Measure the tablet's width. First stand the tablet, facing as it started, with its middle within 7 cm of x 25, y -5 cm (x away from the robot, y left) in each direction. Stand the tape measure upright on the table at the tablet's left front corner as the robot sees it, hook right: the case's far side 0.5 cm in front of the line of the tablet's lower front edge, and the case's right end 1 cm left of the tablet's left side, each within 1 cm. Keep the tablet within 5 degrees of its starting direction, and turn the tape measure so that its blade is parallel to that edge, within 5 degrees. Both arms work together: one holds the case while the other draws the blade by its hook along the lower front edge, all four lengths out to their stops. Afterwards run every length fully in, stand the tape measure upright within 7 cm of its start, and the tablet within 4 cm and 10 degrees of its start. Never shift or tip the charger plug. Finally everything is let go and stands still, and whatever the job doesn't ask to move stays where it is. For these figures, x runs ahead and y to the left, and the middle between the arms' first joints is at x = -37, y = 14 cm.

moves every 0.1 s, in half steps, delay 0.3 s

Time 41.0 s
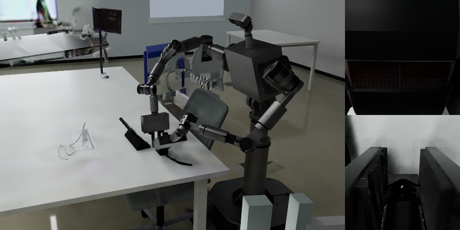C520 R480707701505599490591500540021e494597768 L488701683468562572592500540046e579661608

hold
hold
hold
hold
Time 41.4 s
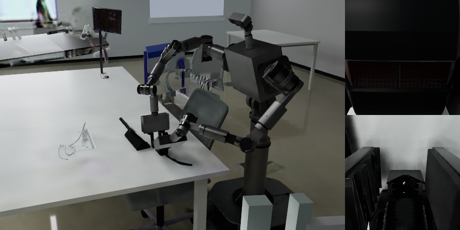C520 R480707700504599489592500540030e494597768 L488701683468562572592500540046e579661608

R498490506
R495480509
R495482507
R495478507
R497474508
R494472506
R495474507
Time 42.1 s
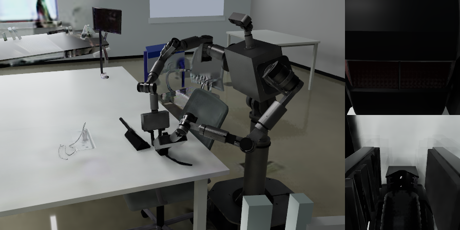C520 R481703702505599489591500541030e493594770 L488701683468562572592500540046e579661608

R495474507
R496476505
R497486503
hold
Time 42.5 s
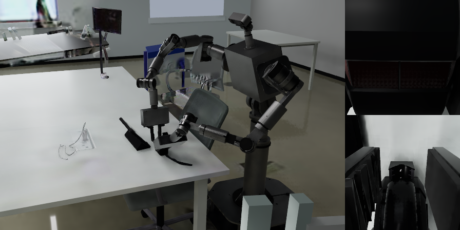C520 R480697703505599489591500541030e492589771 L488701683468562572592500540046e579661608

hold
hold
hold
R495498509e495496507
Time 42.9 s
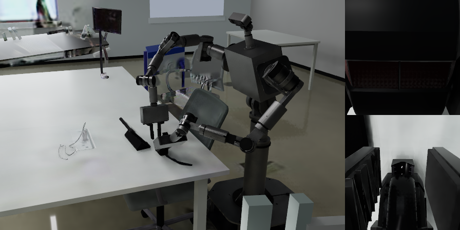C520 R480695704505599489591500541030e491586773 L488701683468562572592500540046e579661608

R476494532502504501500e486486522
R454486562503506503500e471474545
R440478591505508504500e462462569
R436472613505508504500e457456589
R441468630503510503500e459450609
R457464638500510500500e466450624
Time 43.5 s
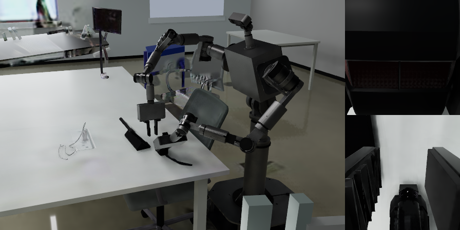C520 R471693717503600491593500537030e486581783 L488701683468562572592500540046e579661608

R472462637498510499500e475454634
R493466633497510497500e487462638
R511468619495506496500e497470637
R519472600492506497500e509480629
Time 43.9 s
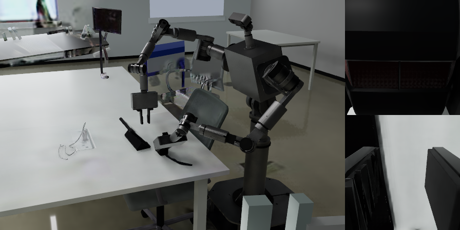C520 R462686745501600492595501531030e480572807 L488701683468562572592500540046e579661608

R528476582491506497500e516486616
R532482560491504497500e517494595
R526488539492502499500e515498569
R519492524e510500542
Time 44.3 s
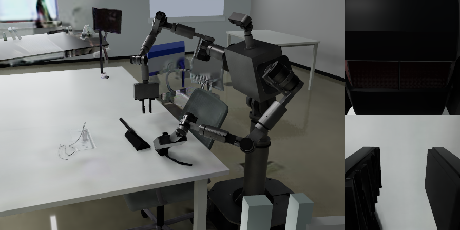C520 R466680768504599487596500528030e479567832 L488701683468562572592500540046e579661608

R506496508e505500517
hold
hold
hold
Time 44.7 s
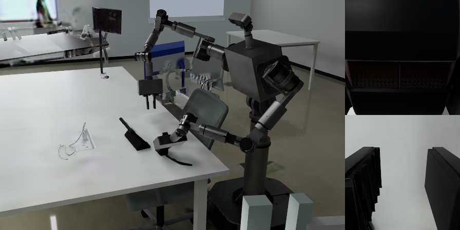C520 R470678774504599484596501527030e482566844 L488701683468562572592500540046e579661608

hold
L506490502
L513480505
L513480505
L516486508
L524494511
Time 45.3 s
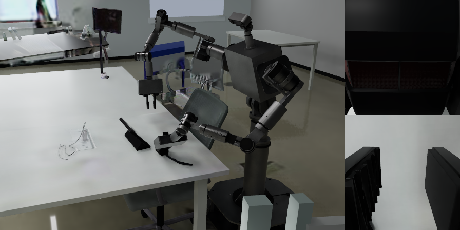C520 R470678774504599484596501527030e482566844 L489700684469563572592500540046e580662608

L526498509500498500490
L526500509
L526500511
L524498511
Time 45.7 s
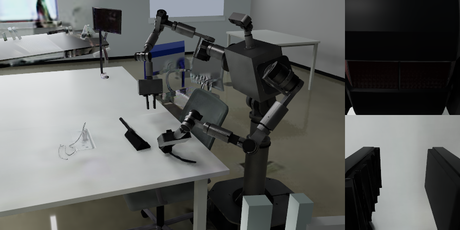C520 R470678774504599484596501527030e482566844 L494698685468563571591500540046e583663607

L524498509502498501490
L524498509
L526498511
L526498511
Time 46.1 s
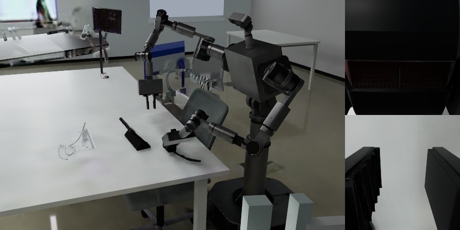C520 R470678774504599484596501527030e482566844 L499698687468562571591500541046e588665606

L526498511500498500490
L524498511
L524500509
L524502509
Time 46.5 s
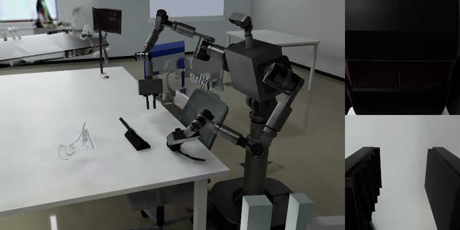C520 R470678774504599484596501527030e482566844 L505697689467562571591500542046e592667606

L526502511
L526502511500498500490
L526502511
L526502511
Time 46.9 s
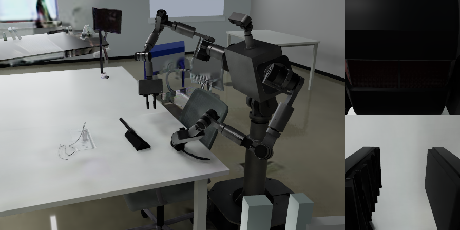C520 R470678774504599484596501527030e482566844 L510698691467562571591500542046e597669606

L526502511
L526502511501498498490
L526502511
L526502511
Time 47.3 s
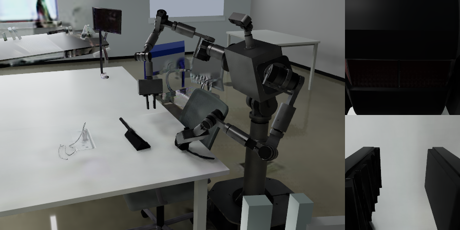C520 R470678774504599484596501527030e482566844 L515698693466562570590500543046e601670607

L526502509500498500490
L526500509
L514500507
L511510506
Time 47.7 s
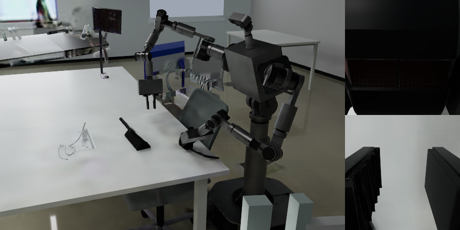C520 R470678774504599484596501527030e482566844 L521698695465563570589500545046e605672608

L515518505
L511512504
L506504502500500500527
L500500500502498501527
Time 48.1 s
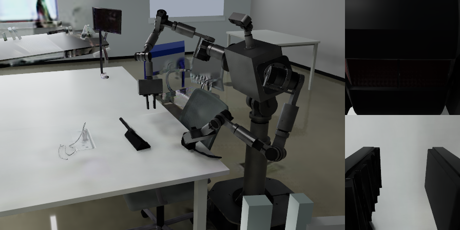C520 R470678774504599484596501527030e482566844 L524700697465563570589499545046e609673609

L499500502500500500508
hold
hold
hold
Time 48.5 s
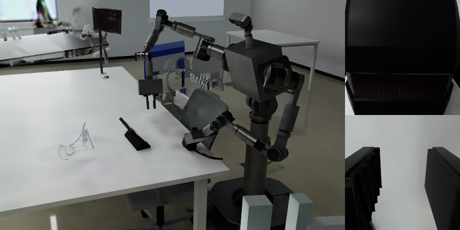C520 R470678774504599484596501527030e482566844 L524700697464562570589499545072e610673609

L501488498
L502476494
L502474494
L501474496
L501472496
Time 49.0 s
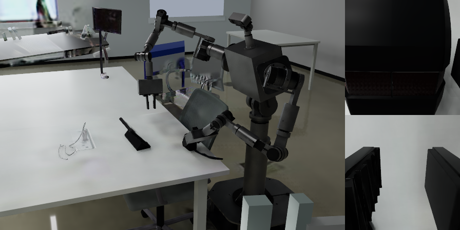C520 R470678774504599484596501527030e482566844 L525698697465562570589500545072e610673609

L502472494e496502505
L501484496e502502507
L499482497
L501476496
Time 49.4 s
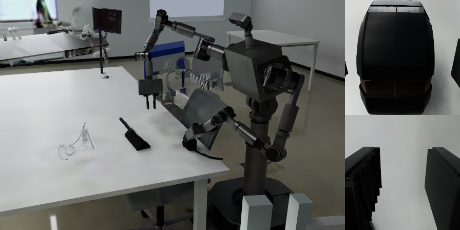C520 R470678774504599484596501527030e482566844 L525692695465562570589500545072e608672608

L501472496
L501472496
L501472496
L502472494
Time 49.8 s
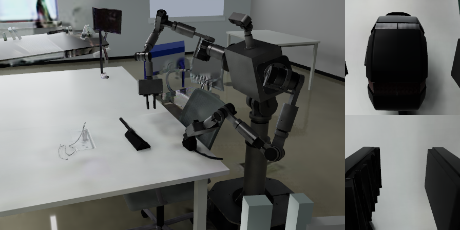C520 R470678774504599484596501527030e482566844 L526687695465562570589500545072e607672608

L501484496
L498494499
hold
Le506504508
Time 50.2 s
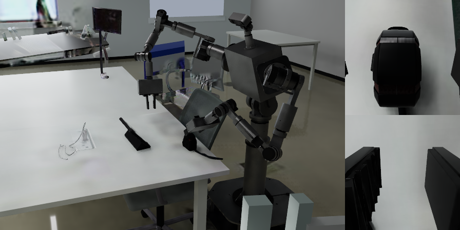C520 R470678774504599484596501527030e482566844 L526682694465562570589500545072e605672608

Le506504508
hold
hold
hold
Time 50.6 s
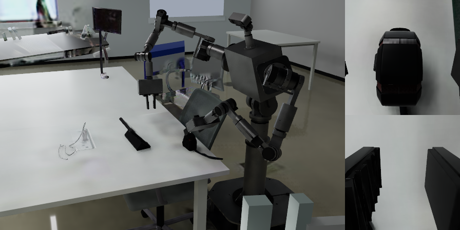C520 R470678774504599484596501527030e482566844 L526682694465562570589499545072e604672608

L492500497500498500500e502502505
L469500485501494503500e495502507
L437500467501488503500e484500509
L411498451502482501500e470498513
L391494437504478501500e460496517
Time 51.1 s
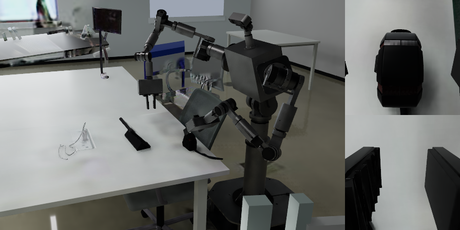C520 R470678774504599484596501527030e482566844 L524682693463561570588500547072e603672609

L378492426506476500500e454494522
L374490419510474497500e448492526
L375490417514472497500e445490529
L381494423519474494500e444486531
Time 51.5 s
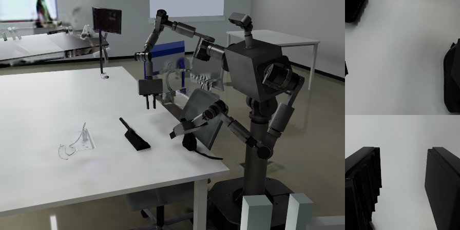C520 R470678774504599484596501527030e482566844 L501682679452560564580499561072e596671612

L395498432524478492500e441482534
L405502451527480490500e440480538
L417504470531484490500e442476539
L431506497534490489500e443474539
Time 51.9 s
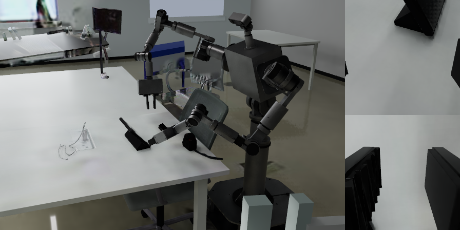C520 R470678774504599484596501527030e482566844 L475682662443554561566487574072e584668619

L441502521534494489500e445470540
L457504544534498489500e452472540
L469500563533502491500e459472538
L478494573531506492500e463472533
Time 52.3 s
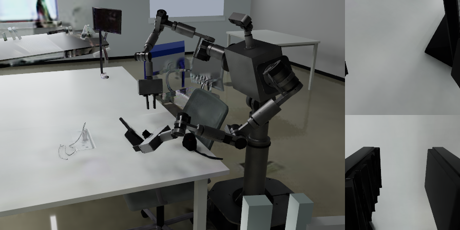C520 R470678774504599484596501527030e482566844 L460684660441544568557464574072e572663627

L486490574526508492500e468474529
L491486567523506495500e476478525
L496488554517506495500e482484519
L499492533510504497500e490490511
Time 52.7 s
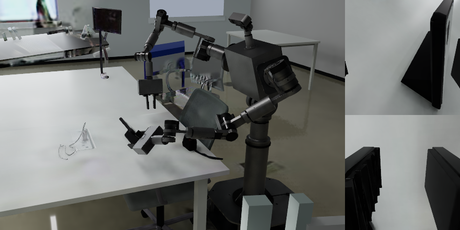C520 R470678774504599484596501527030e482566844 L454683673446531578556444562072e564657634

L500496513e498498506
L502500505
hold
hold
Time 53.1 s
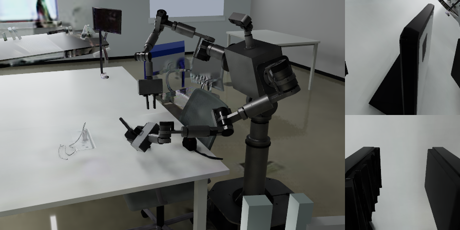C520 R470678774504599484596501527030e482566844 L453681681448525581556438555072e561654637

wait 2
L500500513
L498502525
L498502529
L499500527500502500500
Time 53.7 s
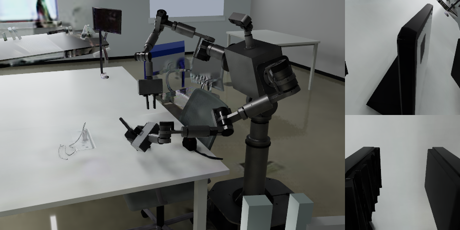C520 R470678774504599484596501527030e482566844 L453681682448525582556438555072e561654637

L500500523
L496502524502502501488
L491504526500502500488e491490497
L489502524
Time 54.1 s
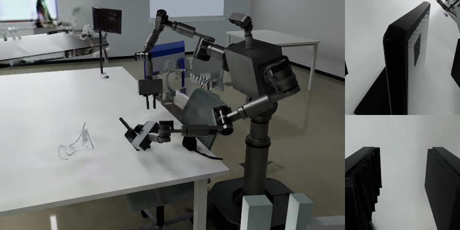C520 R470678774504599484596501527030e482566844 L453682687448525582556438554072e561654639

L491502524
L491502526
L491502518
L509500512504500499487
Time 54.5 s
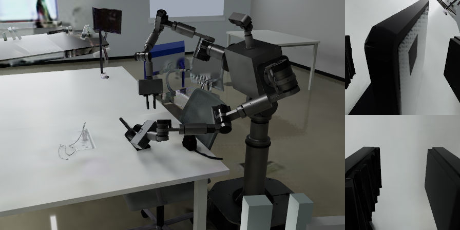C520 R470678774504599484596501527030e482566844 L451683693449525582557438554062e559652640

L523496508506500500487
L527498508504500501495
L529500508504500499500
L527500508504500499500
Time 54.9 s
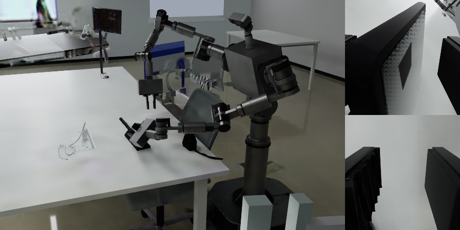C520 R470678774504599484596501527030e482566844 L451682696449523583557438553051e560653642

L525500507504500499500e530526498
L527500508506498500493e532528494
L529504508506498502493
L529506508506500500500
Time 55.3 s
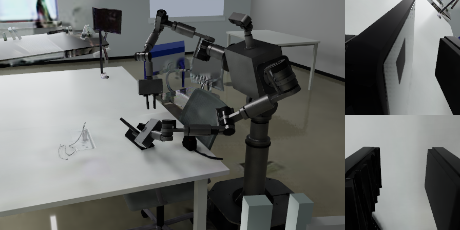C520 R470678774504599484596501527030e482566844 L457681698449520583557436551049e566658645

L527502508508500501500
L527502508508498503500
L508506513504500501495e512508490
L489510519501500498495e490496480
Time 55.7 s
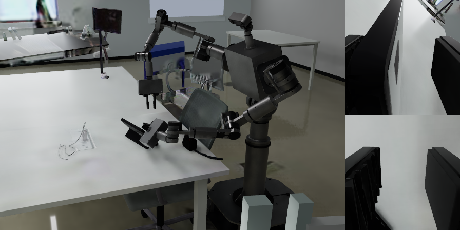C520 R470678774504599484596501527030e482566844 L463681699448515584558434548044e572663645

L484510520
L484506520
L483506517
L482506519
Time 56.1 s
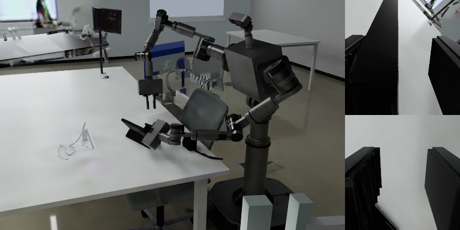C520 R470678774504599484596501527030e482566844 L463683703447514584557432547040e573663645

L484506520
L485504518e479484488
L486504514e479482486
L489504513
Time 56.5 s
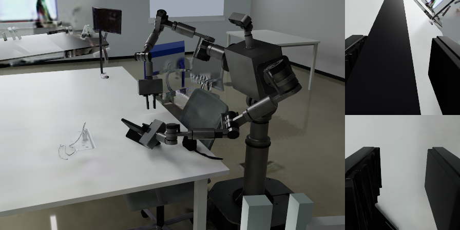C520 R470678774504599484596501527030e482566844 L459685707448514584557433547040e569660645

L489504513
L492500510
L497498503500502500461
L500500500500502500461
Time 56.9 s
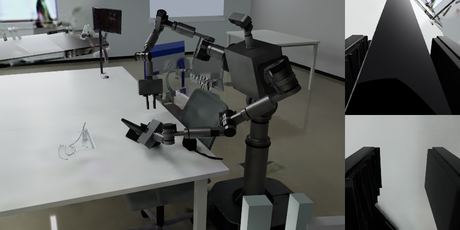C520 R470678774504599484596501527030e482566844 L457686710448514584557433547040e566657644

L498500499499500502485
L498500499499500502485
L500500500500500500485
L500488500
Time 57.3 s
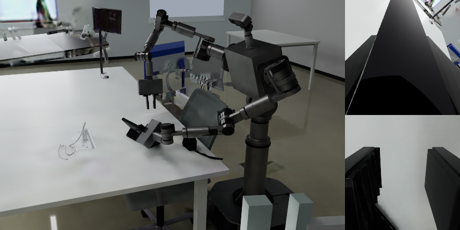C520 R470678774504599484596501527030e482566844 L456686711448514584557433546016e564656643

L500476500
L500474500
L499472502
L500472500
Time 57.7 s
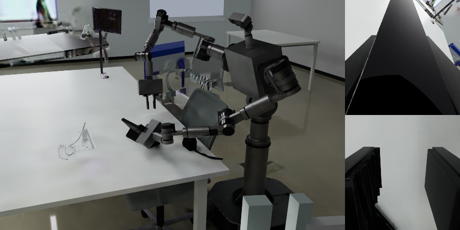C520 R470678774504599484596501527030e482566844 L456684710448515584558433547016e565657644

L500482500e503504486
L499496502e501502485
hold
hold
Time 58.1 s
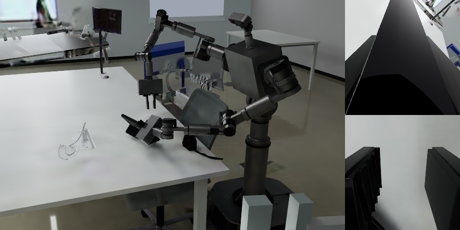C520 R470678774504599484596501527030e482566844 L456679711448514584558433547016e566658644

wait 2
L504502476e502502484
L522510416501508498490e503506439
L548518349499516497490e508504390
L569512308498518499490e520500361
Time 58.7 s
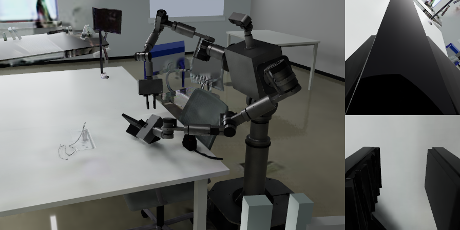C520 R470678774504599484596501527030e482566844 L457679709449514585558433546016e566658638

L585502299499518502490e531492354
L585490329499516502490e534486376
L557490389497510501490e526488422
L518496455e511494470
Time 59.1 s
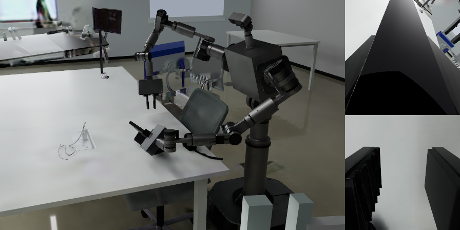C520 R470678774504599484596501527030e482566844 L472681673462514591564433537016e569658618

L501500492
hold
hold
hold
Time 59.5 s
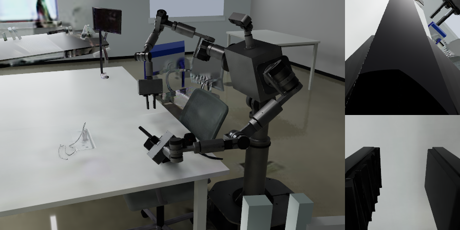C520 R470678774504599484596501527030e482566844 L479679659466514593566433535016e573656604

L500512500
L500524500
L500526500
L500520500
L500516500
L500516500
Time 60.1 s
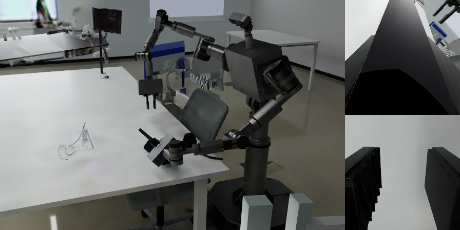C520 R470678774504599484596501527030e482566844 L479683659466515593566433535016e572656605

L500508500500500500540
L500502500500500500540
L500502500500500500539
L500502500500500500517
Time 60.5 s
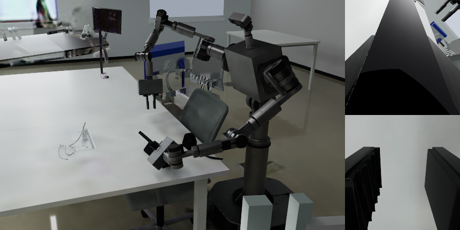C520 R470678774504599484596501527030e482566844 L479686659465514593565433534033e571655605

hold
hold
hold
hold
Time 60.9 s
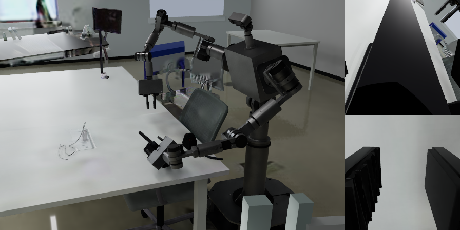C520 R470678774504599484596501527030e482566844 L479685659465514593565433534072e570654605

L494490498
L487480493
L486478493
L486476493
L486478493
L486478493
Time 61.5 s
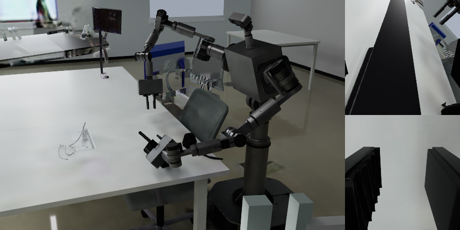C520 R470678774504599484596501527030e482566844 L477682659466513593566433534072e569653605

L486476493
L486478491
L491476495
L498474499
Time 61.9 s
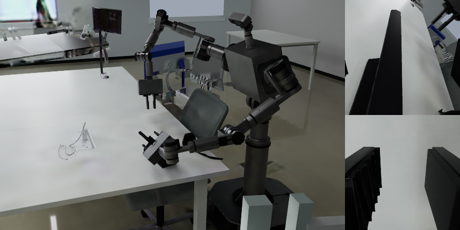C520 R470678774504599484596501527030e482566844 L474677657465513593566433534072e566650604

L500474500
L500474500
L501474498
L501486498
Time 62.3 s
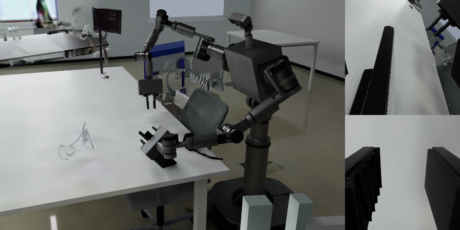C520 R470678774504599484596501527030e482566844 L472671657466513593566433533072e566649604

hold
hold
hold
hold
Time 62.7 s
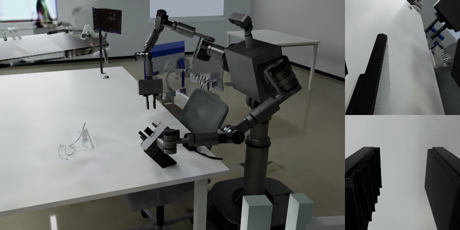C520 R470678774504599484596501527030e482566844 L472667657466513593567433534072e566650603

hold
hold
hold
hold
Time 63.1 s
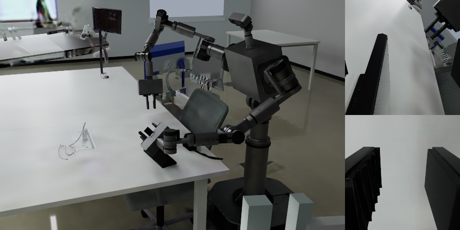C520 R470678774504599484596501527030e482566844 L472667657466513593567433534072e566650603

hold
hold
hold
hold
